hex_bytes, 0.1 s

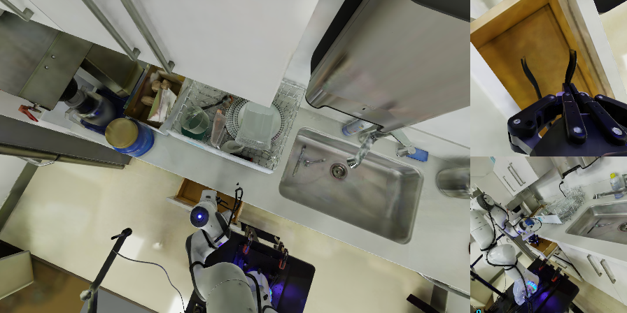R -117 961 -116, 3 100 -1, -78 1 -62, 6. Camera 929, 0 99 16, 100 0 0

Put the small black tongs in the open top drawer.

7E87E88928057FB897FF2
